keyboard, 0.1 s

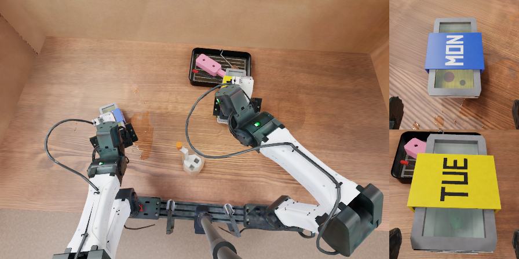R 141 630 350, 12 64 76, 99 -3 -12, 91. L -276 750 285, -31 66 69, 91 1 41, 94. Camera 858, 1 93 37, 100 -1 0

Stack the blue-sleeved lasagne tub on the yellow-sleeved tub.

R> r3 s1
